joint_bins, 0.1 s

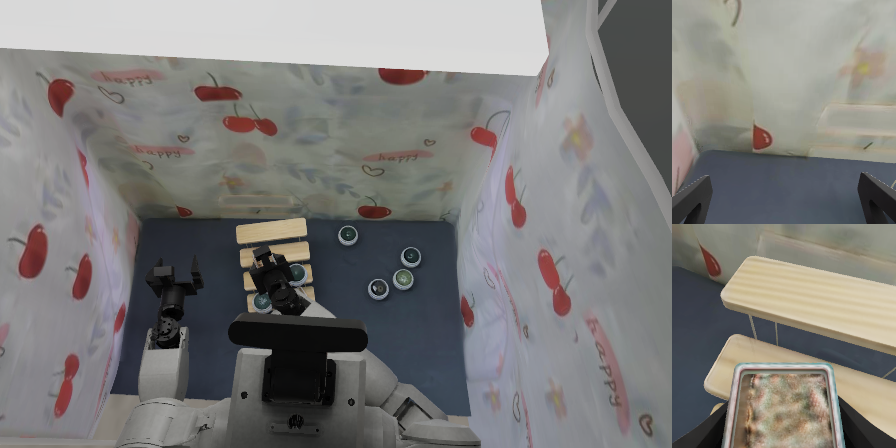R joints -6 -11 51 105 -27 -40 -30, 476 165 194, 73 42 -55, 50 -87 0, 56. L joints -33 12 15 -122 19 13 -2, 445 388 248, 97 13 -20, 13 -99 1, 89. Camera 15 -48 1486, 41 1 -91, 6 -100 1

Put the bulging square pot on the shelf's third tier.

126 129 128 123 128 131 130 43 128 128 128 128 128 128 128 255
